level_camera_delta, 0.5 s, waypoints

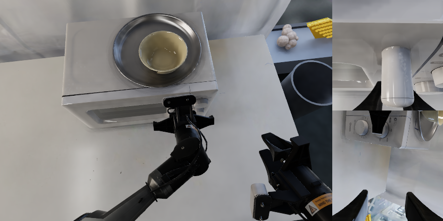R 210 442 79, -20 59 78, -15 -81 57, 40. L 42 603 214, -5 72 70, 100 -2 10, 20. Camera 785, 0 94 34, 100 0 0

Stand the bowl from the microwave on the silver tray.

R500501500500500500501 L503500502501506506535
